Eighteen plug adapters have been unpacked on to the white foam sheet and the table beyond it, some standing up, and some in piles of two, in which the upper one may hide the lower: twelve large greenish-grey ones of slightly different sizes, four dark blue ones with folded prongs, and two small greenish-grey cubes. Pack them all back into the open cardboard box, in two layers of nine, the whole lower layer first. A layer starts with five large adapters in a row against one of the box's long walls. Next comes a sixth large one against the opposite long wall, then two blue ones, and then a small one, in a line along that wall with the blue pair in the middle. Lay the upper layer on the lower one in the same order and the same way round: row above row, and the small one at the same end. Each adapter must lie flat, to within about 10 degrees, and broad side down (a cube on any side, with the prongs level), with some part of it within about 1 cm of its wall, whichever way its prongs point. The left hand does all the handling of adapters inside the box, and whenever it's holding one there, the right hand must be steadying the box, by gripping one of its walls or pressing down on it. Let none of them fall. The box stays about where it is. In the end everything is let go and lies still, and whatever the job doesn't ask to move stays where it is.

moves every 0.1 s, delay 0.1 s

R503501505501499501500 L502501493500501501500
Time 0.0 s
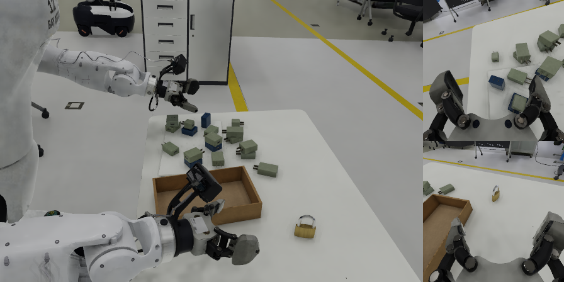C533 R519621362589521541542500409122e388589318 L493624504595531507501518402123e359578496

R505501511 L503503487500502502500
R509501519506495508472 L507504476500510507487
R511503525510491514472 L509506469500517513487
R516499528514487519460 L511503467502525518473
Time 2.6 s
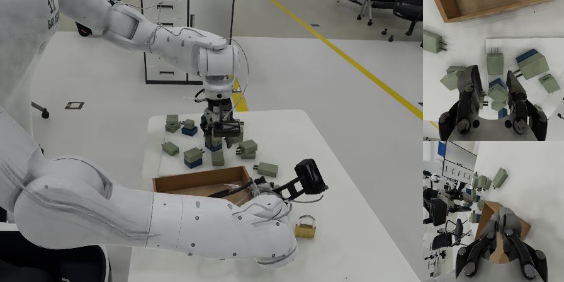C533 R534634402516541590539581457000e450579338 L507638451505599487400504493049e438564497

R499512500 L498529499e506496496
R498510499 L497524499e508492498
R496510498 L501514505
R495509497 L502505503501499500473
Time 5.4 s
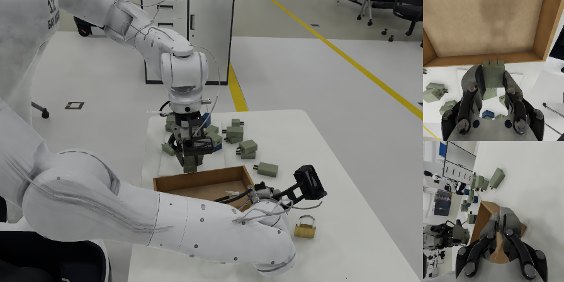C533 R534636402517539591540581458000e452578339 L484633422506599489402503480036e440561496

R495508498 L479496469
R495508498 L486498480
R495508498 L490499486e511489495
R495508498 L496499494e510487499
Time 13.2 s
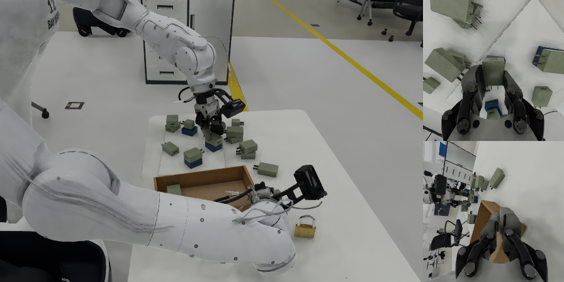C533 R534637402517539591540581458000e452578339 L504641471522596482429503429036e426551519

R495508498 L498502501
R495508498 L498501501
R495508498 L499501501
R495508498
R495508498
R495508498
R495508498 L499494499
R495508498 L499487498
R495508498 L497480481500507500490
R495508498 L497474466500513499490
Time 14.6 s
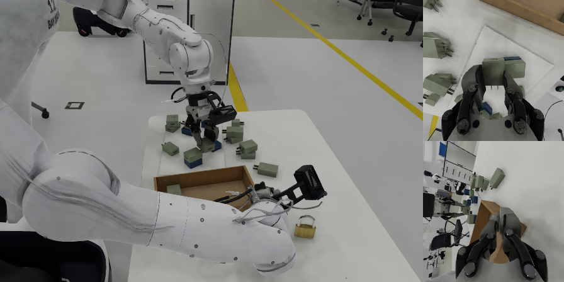C533 R534637402517539591540581458000e452578339 L497635450516596479414503449036e431552515

R495508498 L487493432499520499490e520516467
R495508498 L487494434498518500490
R495508498 L490494446499513500490
R495508498 L494494457499508499490
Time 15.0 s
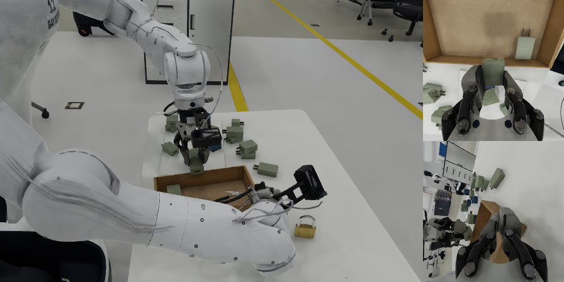C533 R534637402517539591540581458000e452578339 L490634425509596475404502473036e439557503

R495508498 L498494470499504499490
R495508498 L499495480
R495508498 L502496490
R495508498 L502496495
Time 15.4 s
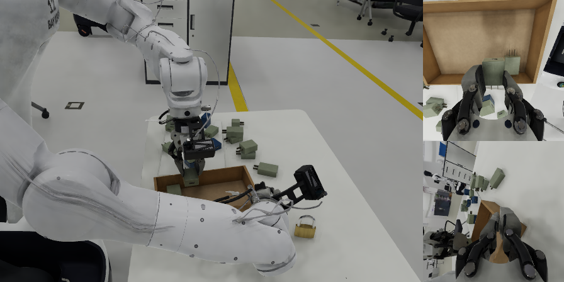C533 R534637402517539591540581458000e452578339 L488633414508596474402502479036e442558497

R495508498 L503497499
R495508498 L503497499
R495508498 L503496499
R495508498 L503496499
R495508498 L503497499
R495508498 L502498499
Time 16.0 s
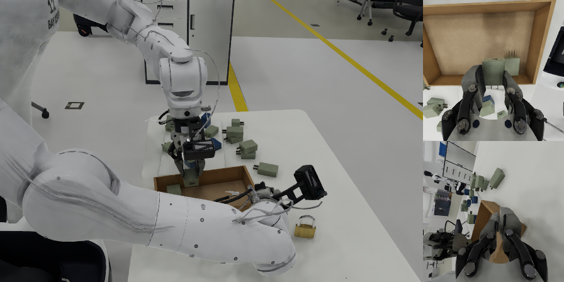C533 R534637402517539591540581458000e452578339 L489633414508596474402503479036e443558496

R495508498 L501498499
R495508498
R495508498
R495508498
R495508498
R495508498 L501506500
R495508498 L503512500
R495508498 L502525501500501500490
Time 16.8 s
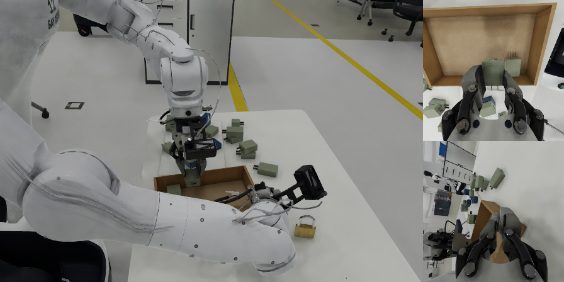C533 R534637402517539591540581458000e452578339 L490633413509596474402503478035e443559496

R495508498 L499534501
R495508498 L495533502
R495508498 L494526500501501501490
R495508498 L489514499
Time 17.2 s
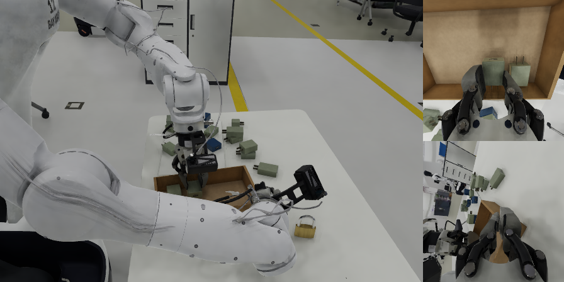C533 R534637402517539591540581458000e452578339 L490645414509596473402504480035e441562493

R495508498 L484506498
R495508498 L486504499
R495508498 L489506500
R495508498 L493505501
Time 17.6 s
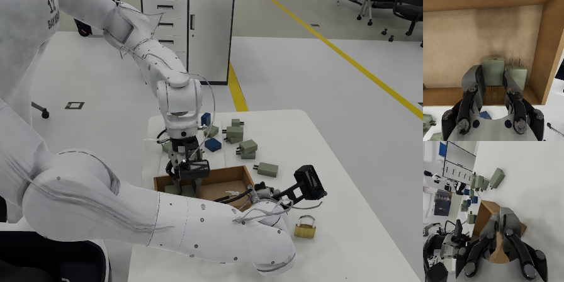C533 R534637402517539591540581458000e452578339 L486646412509596473402503480035e440563493

R495508498 L496503501
R495508498 L498502502500500500514
R495508498 L498502502500500500505
R495508498 L499502502
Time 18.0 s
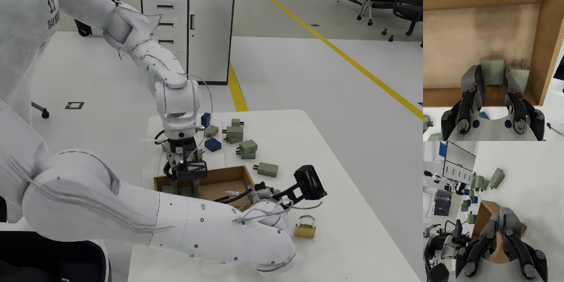C533 R534637402517539591540581458000e452578339 L485647413509596473402503480043e440563494

R495508498 L499502501
R495508498
R495508498
R495508498
R495508498
R495508498
R495508498
R495508498
R495508498
R495508498
R495508498
R495508498
R495508498 L498493498
R495508498 L497487496
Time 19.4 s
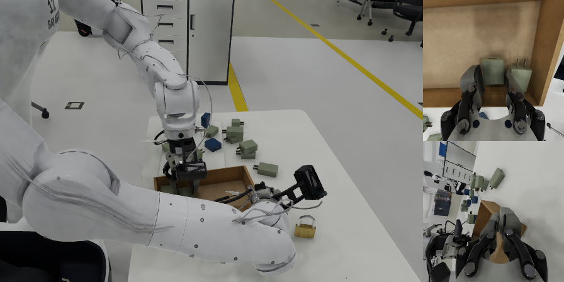C533 R534637402517539591540581458000e452578339 L484647413508596474402503480040e440563494

R495508498 L498476495
R495508498 L501469497500499499500
R495508498 L507473502500492499500
R495508498 L511480507501486500500
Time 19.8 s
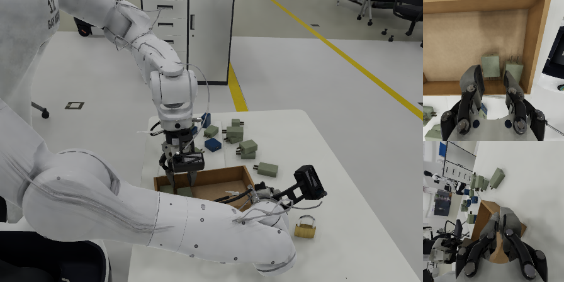C533 R534637402517539591540581458000e452578339 L484639412509596474403503477040e440562496

R495508498 L519487519502477500505
R495508498 L527489526502471500505
R495508498 L531493533502466502507
R495508498 L533496535501464502500
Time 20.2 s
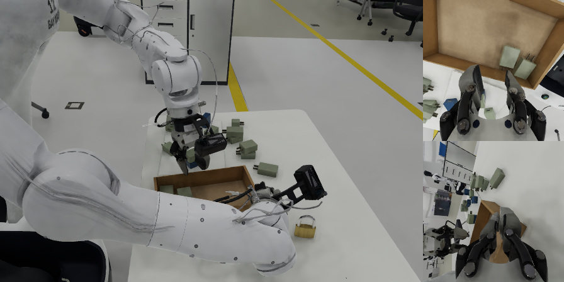C533 R534637402517539591540581458000e452578339 L494633423518597484421504438046e439561498

R495508498 L533498536501462502506
R495508498 L532499536502461503500
R495508498 L532498533501462503506
R495508498 L532497531500462503500
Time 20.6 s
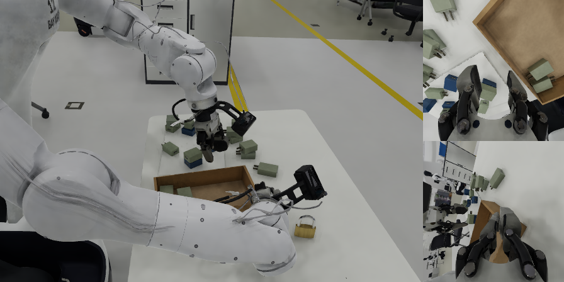C533 R534637402517539591540581458000e452578339 L505633437520598496461504408052e439561498

R495508498 L533497532499462503500
R495508498 L534496532499462503500
R495508498 L531496529499466503500
R495508498 L529496525499470502500
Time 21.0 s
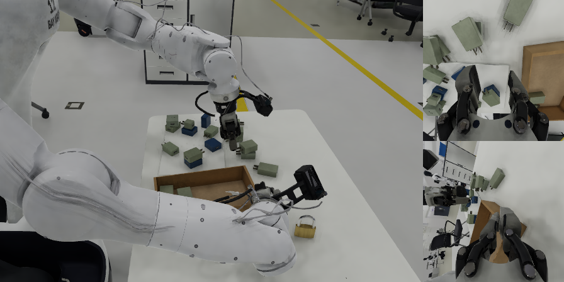C533 R534637402517539591540581458000e452578339 L519633453514599507521504402055e443560492

R495508498 L526496521499479501500
R495508498 L524496519498487501500
R495508498 L518496513498493500500
R495508498 L512496508
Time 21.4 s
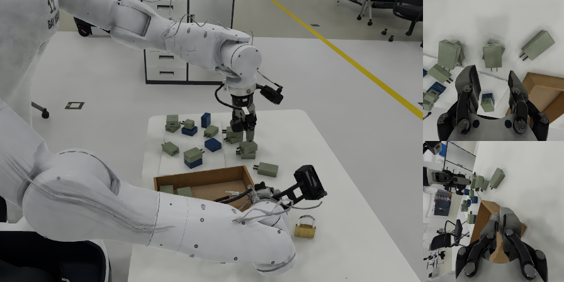C533 R534637402517539591540581458000e452578339 L527632462510599509542504409055e447558487

R495508498 L506497501
R495508498 L503497499
R495508498 L502497497
R495508498 L501498497
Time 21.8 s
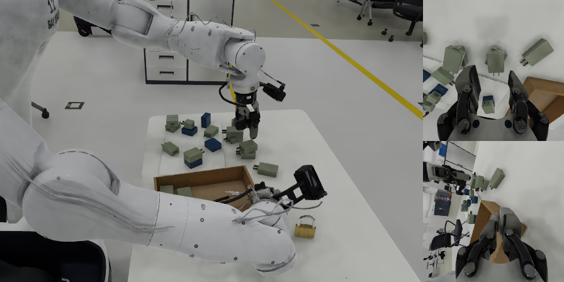C533 R534637402517539591540581458000e452578339 L529632463511599509543503410055e448557486

R495508498 L501498497
R495508498 L501498497
R495508498 L501498498
R495508498 L501499498
R495508498
R495508498
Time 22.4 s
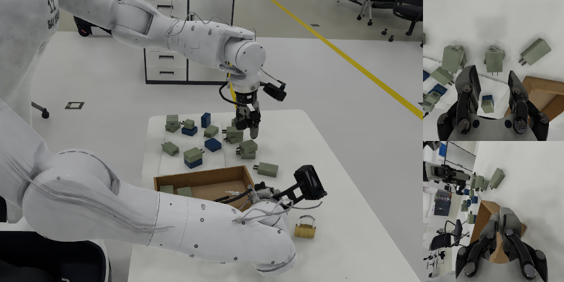C533 R534637402517539591540581458000e452578339 L529632463511599508543503410055e448557485

R495508498
R495508498
R495508498 L500506501
R495508498 L500512501
R495508498 L498522500500501501500
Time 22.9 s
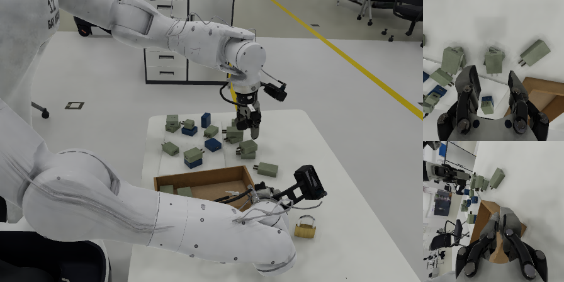C533 R534637402517539591540581458000e452578339 L530633463512599508543503410055e448558484

R495508498 L497530500
R495508498 L496525499
R495508498 L496517498
R495508498 L499508498500500501467
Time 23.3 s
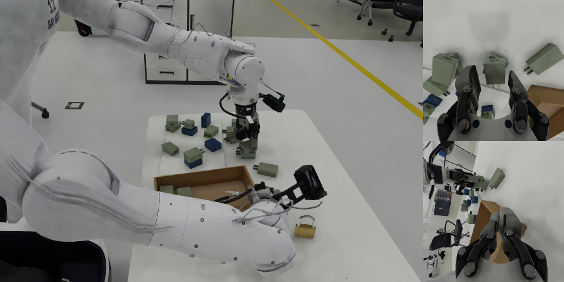C533 R534637402517539591540581458000e452578339 L530641463511599508542503409055e448559481

R495508498 L498504499500500501467
R495508498 L499501499500500500478
R495508498 L500500500500500500487
R495508498 L499501501500500500487
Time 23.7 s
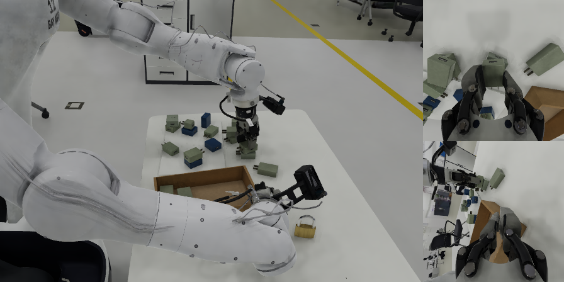C533 R534637402517539591540581458000e452578339 L530643463511599508542503409036e448559479

R495508498 L499501501500500500487
R495508498
R495508498
R495508498
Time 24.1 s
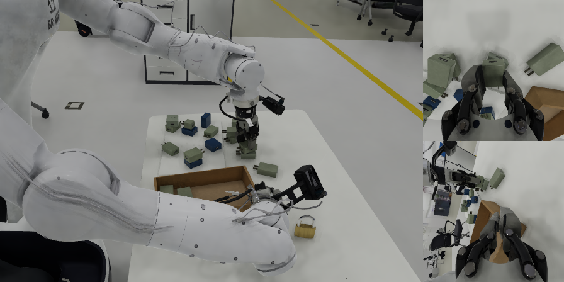C533 R534637402517539591540581458000e452578339 L529643463511599508542503409036e448560480

R495508498
R495508498
R495508498
R495508498
R495508498
R495508498 L500493499
R495508498 L499487499
R495508498 L497483496501506500490
R495508498 L496481493501512500490
R495508498 L491483486501523499490
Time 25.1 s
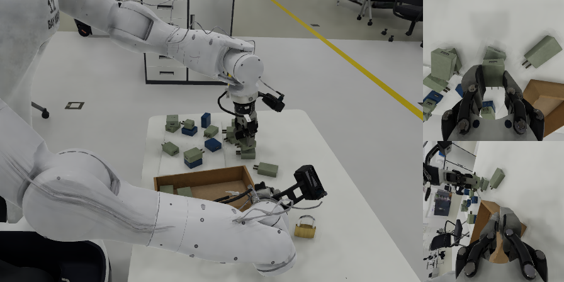C533 R534637402517539591540581458000e452578339 L527637460510599507535503406036e447559484

R495508498 L487485481501530499490
R495508498 L480491474501535500490
R495508498 L476496470501538500490
R495508498 L475499468500538500490
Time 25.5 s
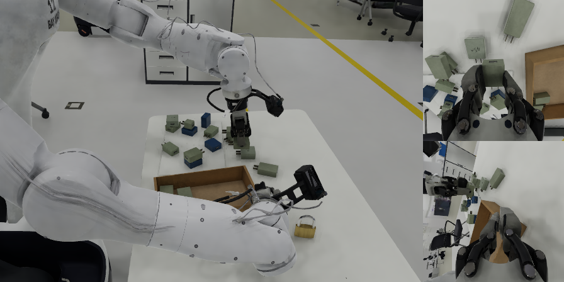C533 R534637402517539591540581458000e452578339 L521633449513599501485503401036e446558490

R495508498 L475500468501538500490
R495508498 L475499468501539500490
R495508498 L476498468501539500490
R495508498 L477497469500538500490e508489499
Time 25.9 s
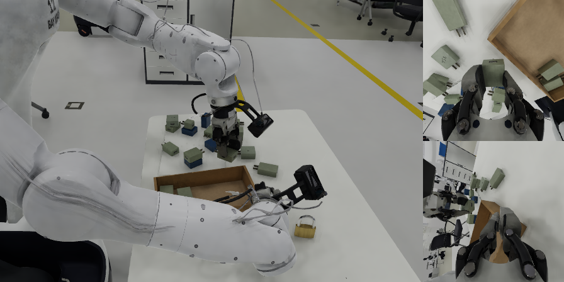C533 R534637402517539591540581458000e452578339 L512633437512599494439503421036e445558492

R495508498 L477498468500538499490e510487496
R495508498 L480497471501534499490
R495508498 L482497472501531499490
R495508498 L484497474501522499490
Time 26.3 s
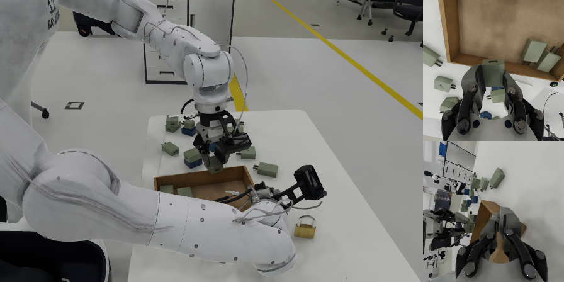C533 R534637402517539591540581458000e452578339 L502632423507599489406502467036e448555490

R495508498 L484498476500515499490
R495508498 L488499482500509500490
R495508498 L492499488501504500490e507491495
R495508498 L497499494e506491497
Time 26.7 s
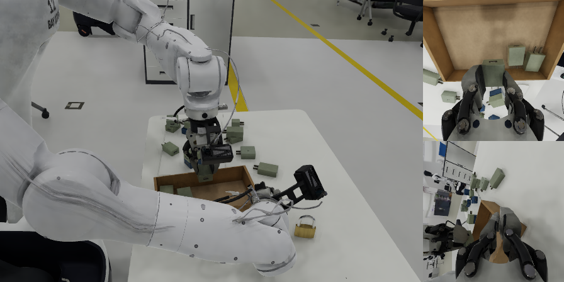C533 R534637402517539591540581458000e452578339 L497632415505599488402502479036e449554487

R495508498 L502498499
R495508498 L502499501
R495508498
R495508498
R495508498
R495508498
R495508498
R495508498 L500507500
R495508498 L500513500
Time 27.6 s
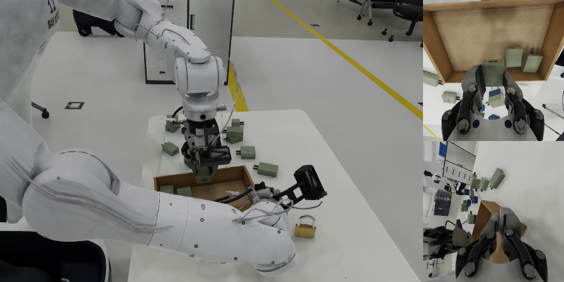C533 R534637402517539591540581458000e452578339 L497632415506599489402503480036e451553486

R495508498 L498526500
R495508498 L498535501
R495508498 L496534501
R495508498 L495527500
